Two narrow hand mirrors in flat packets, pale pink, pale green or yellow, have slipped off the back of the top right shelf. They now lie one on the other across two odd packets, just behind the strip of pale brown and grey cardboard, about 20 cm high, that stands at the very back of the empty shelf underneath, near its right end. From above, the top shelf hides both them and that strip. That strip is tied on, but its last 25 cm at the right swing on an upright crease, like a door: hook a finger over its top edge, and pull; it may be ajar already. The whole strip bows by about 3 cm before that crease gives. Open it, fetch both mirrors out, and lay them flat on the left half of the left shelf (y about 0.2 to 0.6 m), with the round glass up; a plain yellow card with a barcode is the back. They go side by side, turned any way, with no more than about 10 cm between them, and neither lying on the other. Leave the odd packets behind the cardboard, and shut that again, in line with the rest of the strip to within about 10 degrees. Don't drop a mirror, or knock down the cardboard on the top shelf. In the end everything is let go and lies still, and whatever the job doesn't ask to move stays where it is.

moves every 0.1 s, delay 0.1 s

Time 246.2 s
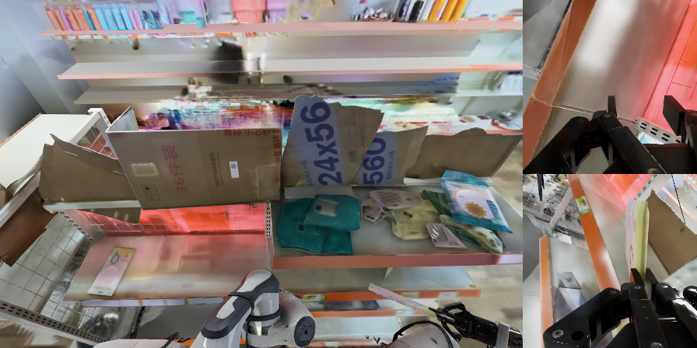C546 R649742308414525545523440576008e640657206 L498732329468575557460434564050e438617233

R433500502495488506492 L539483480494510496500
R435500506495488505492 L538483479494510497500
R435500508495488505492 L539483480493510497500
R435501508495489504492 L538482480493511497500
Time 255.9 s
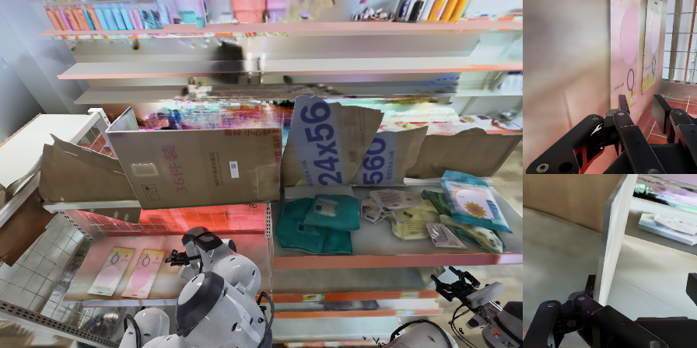C546 R690750350474530592593483532087e650671208 L395755360413550506450413504030e481638280

R554503518502507502500
R552502521502507501500
R548502527502508500500
R546502531502508501500
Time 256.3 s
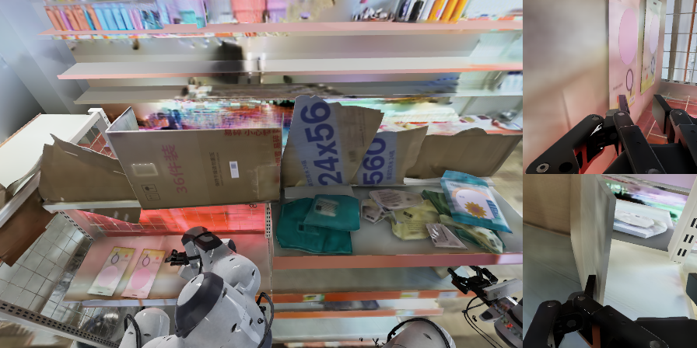C546 R715751358485527595596483520087e660679217 L395755360414550506450413504030e481638279

R541503536502508501500
R537503538502507501500
R532503541502507501500
R529502542502507500500
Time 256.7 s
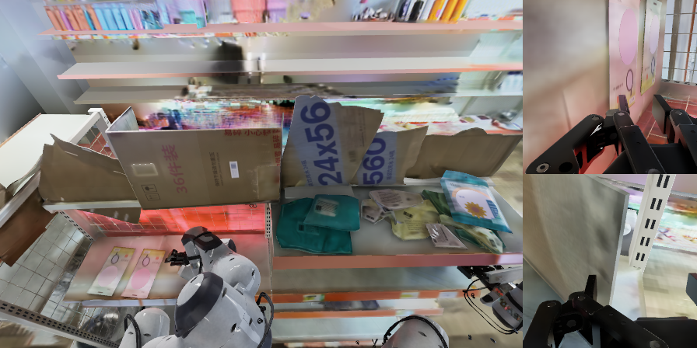C546 R730751371493524597598483511087e667686228 L395755360414550506450413504030e481638279

R523502544502507500500e514514539
R519503545502507500500e512513541
R515502543502507500500
R513503540502507501500
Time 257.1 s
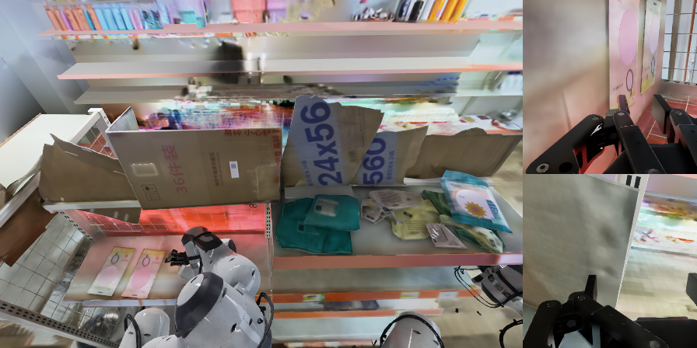C546 R739751392504522598599483500087e673693244 L395755360414550506450413504030e481637279

R508504531501505500500
R506503524501504500500
R505500515
R504501509e501498511
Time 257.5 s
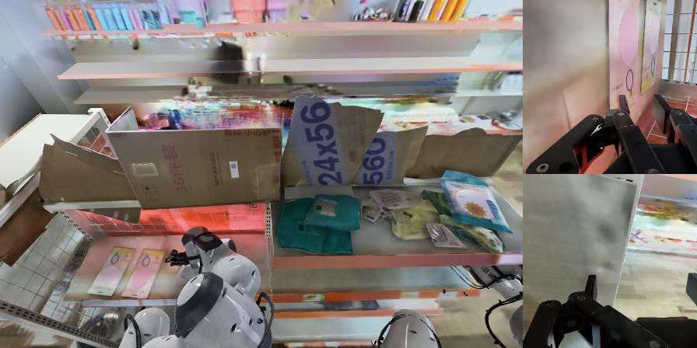C546 R742752403509521597598483495087e675697254 L395755360414550506450413504030e481637279

R503502502e501496505
R501502501
R500502501
R500502501
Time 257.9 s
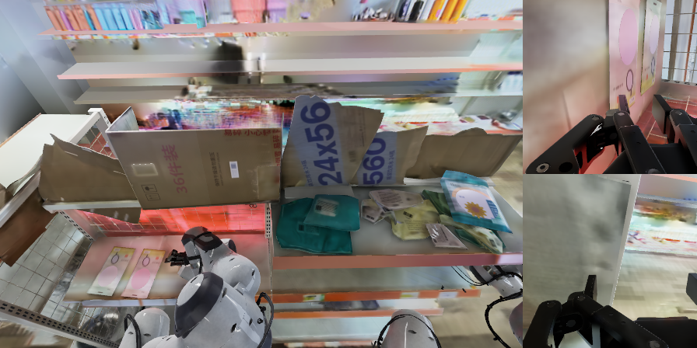C546 R743752404510520597598483494087e675696256 L395755360414550506450413504030e481637279

R500502501
R500502501
hold
hold
R499500494 L500500500500500500540
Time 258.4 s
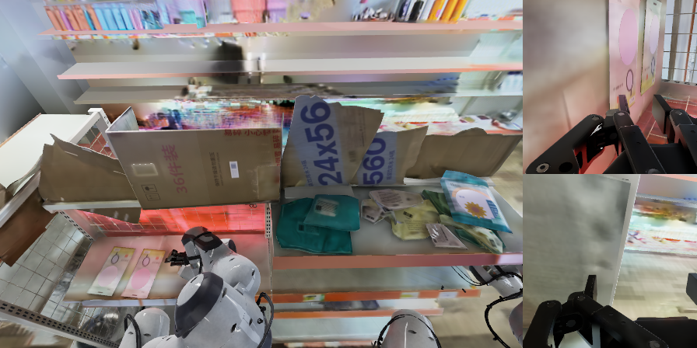C546 R743752404510520597598483494087e675697255 L395755360414550506450413504030e481637279

R499499486 L500500500500500500540
R498498468 L500500500500500500540
R497496454 L500500500500500500540
R496496459 L500500500500500500537
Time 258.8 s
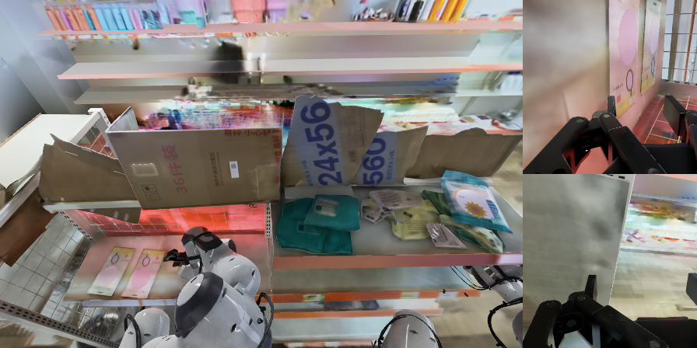C546 R743752397510520597598483493087e675696251 L395755360414550506450413504056e480637279

R495497474 L500500500500500500528
R497501492e499489496 L500500500500500500519
R498502498e501491502 L500500500500500500510
R501500498
